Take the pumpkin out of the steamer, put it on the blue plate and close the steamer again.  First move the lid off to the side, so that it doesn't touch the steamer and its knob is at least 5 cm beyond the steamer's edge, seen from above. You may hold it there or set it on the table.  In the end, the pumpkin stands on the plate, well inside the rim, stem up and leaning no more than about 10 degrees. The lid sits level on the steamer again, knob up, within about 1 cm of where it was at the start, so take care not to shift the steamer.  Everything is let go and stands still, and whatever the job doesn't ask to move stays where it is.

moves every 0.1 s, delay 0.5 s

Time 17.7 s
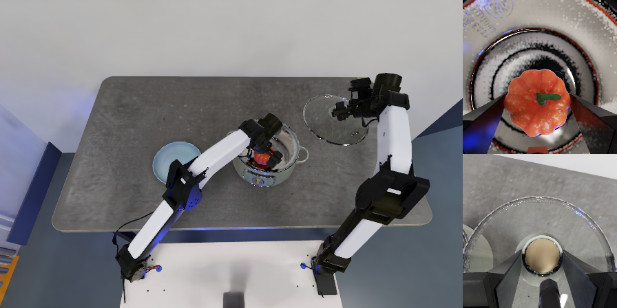C560 R595667389483578560596501527045 L533704366528592527569500427077

L500456500504500495490
L498455499505500494490
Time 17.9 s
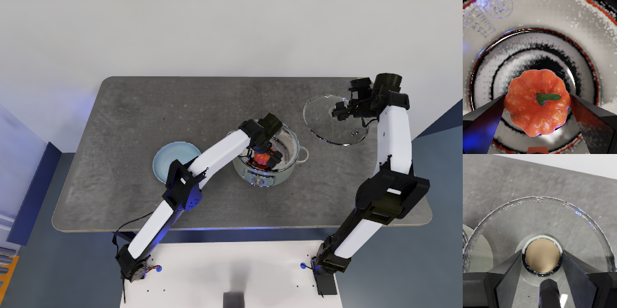C560 R595667389483578560596501527045 L533704366528592527569500427077

L493454499505498494490
L487452499505496494490
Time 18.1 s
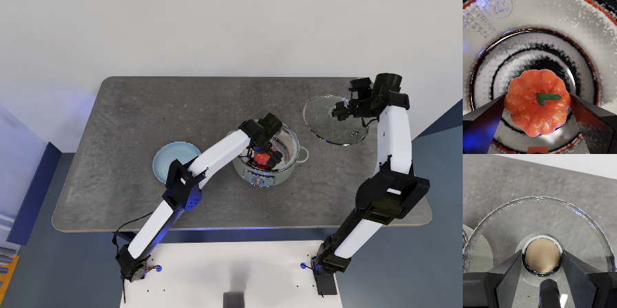C560 R595667389483578560596501527045 L533703365528592527569500427077

L477464498501495498490
L470476500499493502490
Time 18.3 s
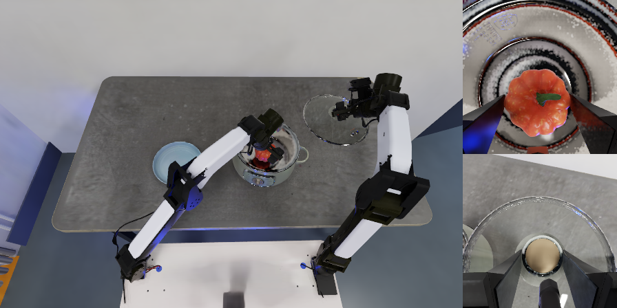C560 R595667389483578560596501527045 L533695366530591529569500427077

L463491499495492506490
L462495497493492507490
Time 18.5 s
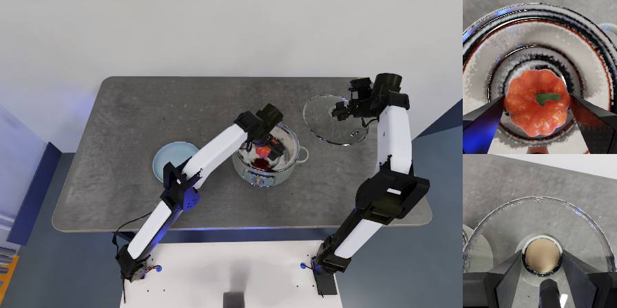C560 R595667389483578560596501527045 L532686366534588532569500428077

L461496497495492505490
L461497497497492503490
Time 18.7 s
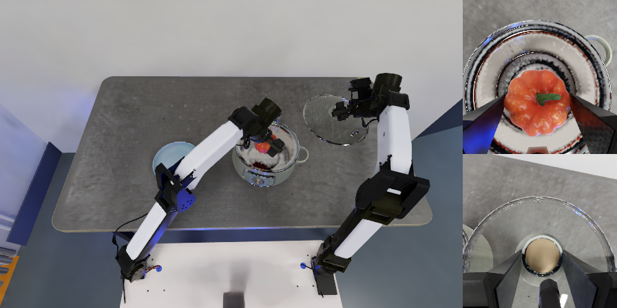C560 R595667389483578560596501527045 L529678365536587535570500429077

L464495499500492500490
L466495501502492499490
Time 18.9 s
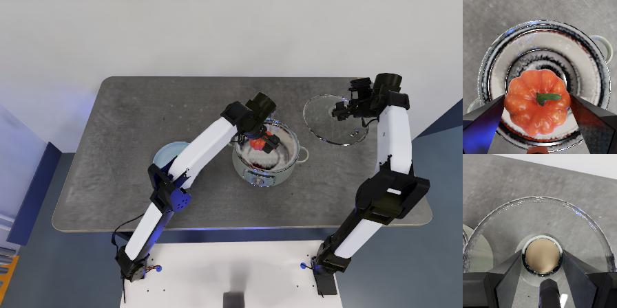C560 R595667389483578560596501527045 L522676364531589534574500432077

L466496501502492499490
L466496501502491499490
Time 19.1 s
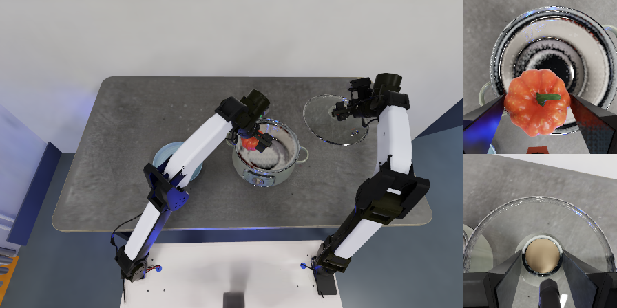C560 R595667389483578560596501527045 L515676363525592530577500436077

L465498501502491499490
L465500501502491499490
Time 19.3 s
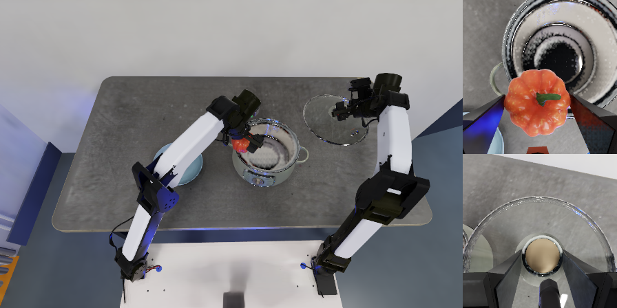C560 R595667389483578560596501527045 L507676362522593530580500439077

L466503501502491499490
L467505501502491499490
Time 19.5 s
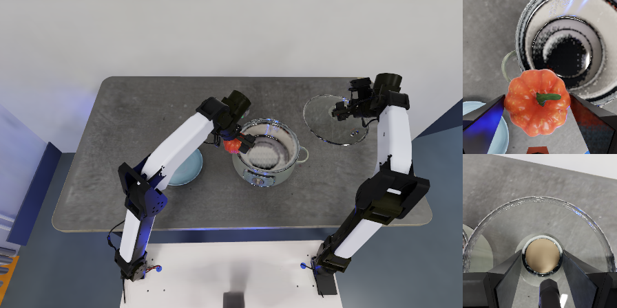C560 R595667389483578560596501527045 L500676361521593531582500443077

L468509501502491499490
L469511501503492499490
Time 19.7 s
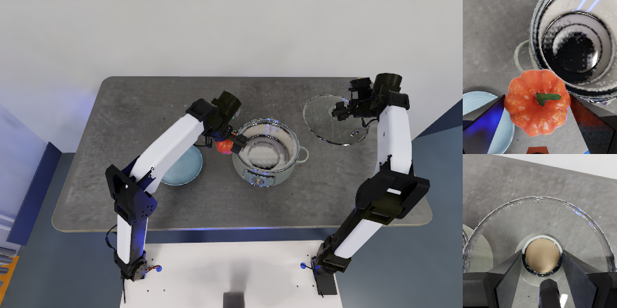C560 R595667389483578560596501527045 L493676360519593532585500448077

L470513501503492499490
L471514502503492499490
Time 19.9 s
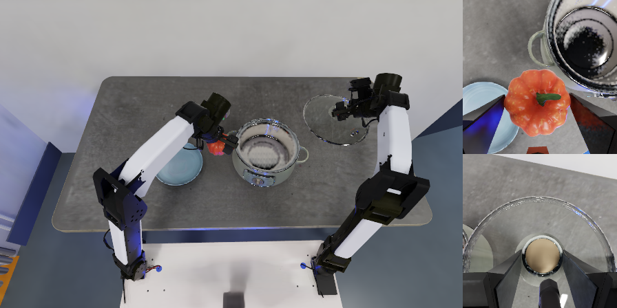C560 R595667389483578560596501527045 L486678359517593533588500453077

L472516502502492499490
L472516502502493499490
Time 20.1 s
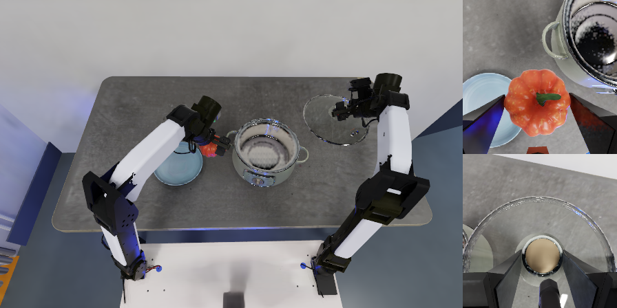C560 R595667389483578560596501527045 L480680359515593533591500457077

L472516501503493499490
L473515501503494499490
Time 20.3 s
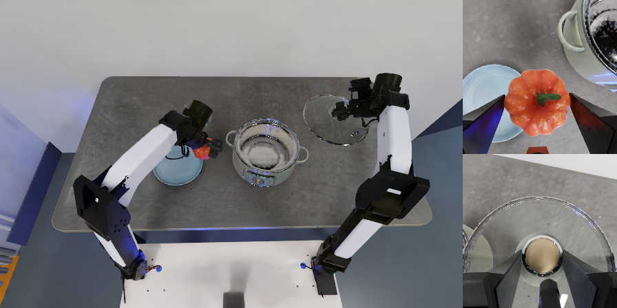C560 R595667389483578560596501527045 L474684358514593535592500462077

L475514502502495499490
L479511502502496499490
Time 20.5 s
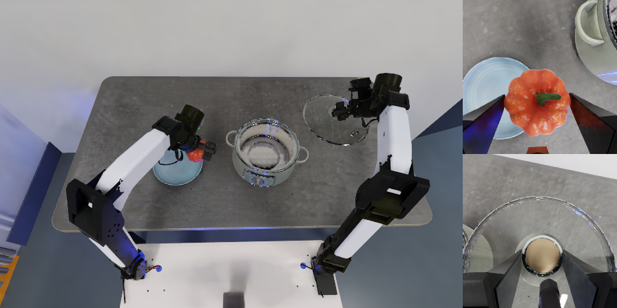C560 R595667389483578560596501527045 L468688357512593535594501466077

L484508501502498499490
L492503502503499499490
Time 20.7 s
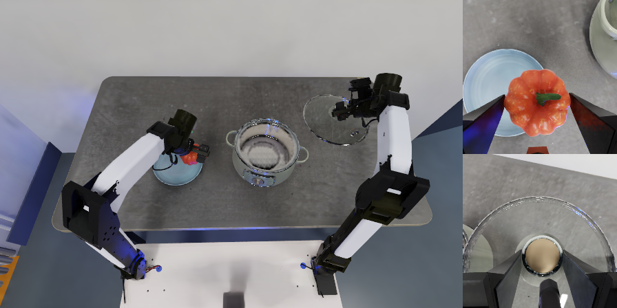C560 R595667389483578560596501527045 L462692356510593536596501471077

L493502502
L493502502
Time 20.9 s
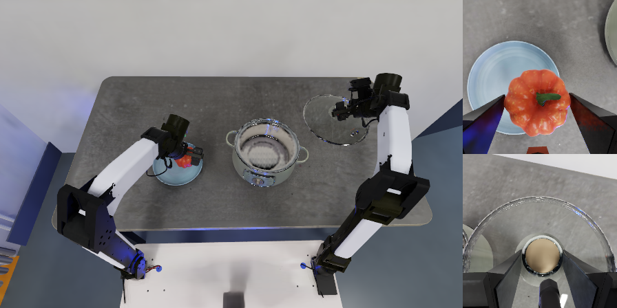C560 R595667389483578560596501527045 L457696356508593536597501475077

L492502502
L493502502
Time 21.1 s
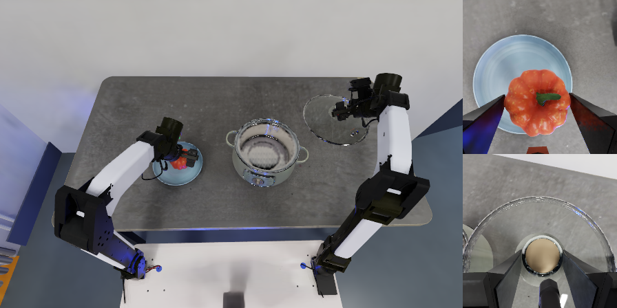C560 R595667389483578560596501527045 L453698355508593536597501478077

L494501502
L495501501
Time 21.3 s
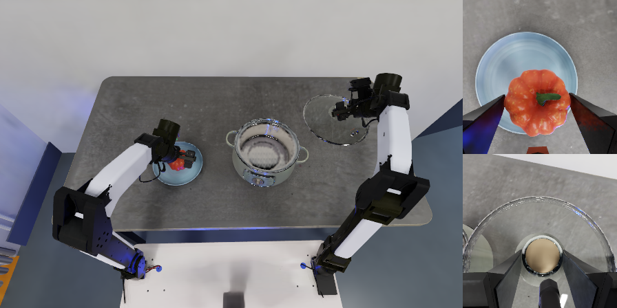C560 R595667389483578560596501527045 L452699355508592537598501478077

L495500501
L495500502
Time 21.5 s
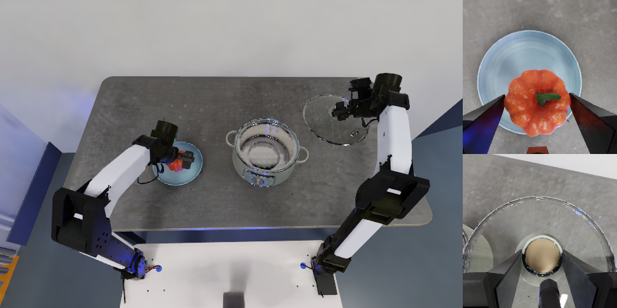C560 R595667389483578560596501527045 L450700355507592537598501478077

L497499502
L500498502
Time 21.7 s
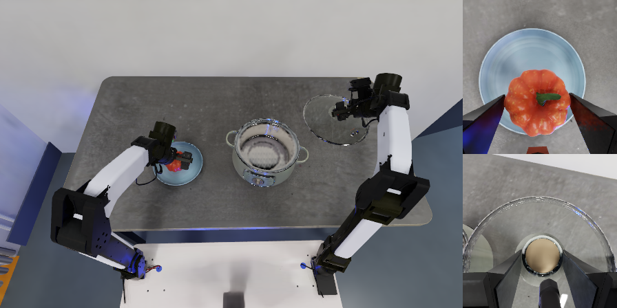C560 R595667389483578560596501527045 L449701355507592537598501478077

L501497502
L500496502
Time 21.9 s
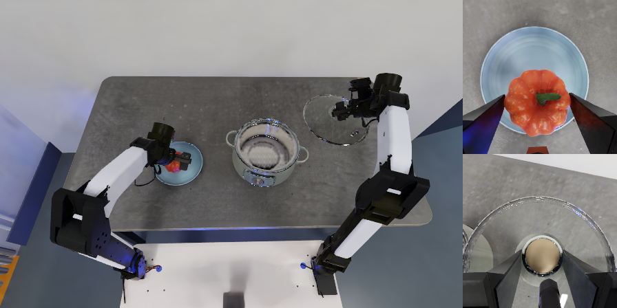C560 R595667389483578560596501527045 L448702355508592537598501478077

L500497501
L501496502
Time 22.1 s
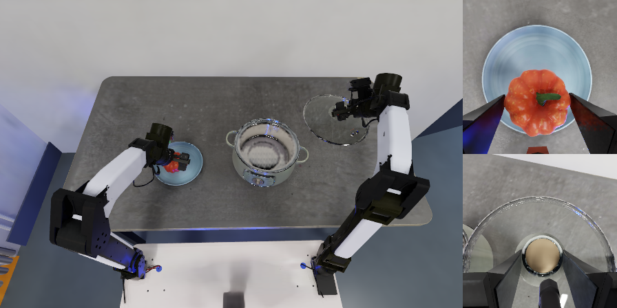C560 R595667389483578560596501527045 L447703355508592538598501478077

L501497501
hold
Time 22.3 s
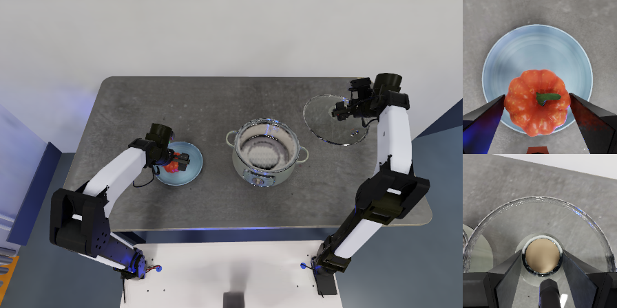C560 R595667389483578560596501527045 L447703355508592538598501478077

hold
hold
hold
